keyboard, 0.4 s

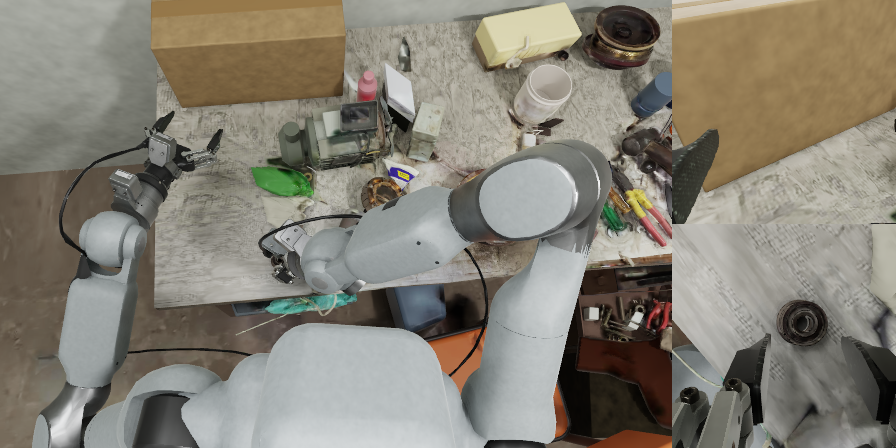R -93 1042 248, -30 93 22, 56 -1 83, 46. L -259 911 502, 35 26 90, 93 0 -37, 100. Camera 1093, 1 95 30, 100 -2 0

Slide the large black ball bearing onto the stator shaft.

R> a2 f5 w2 x1
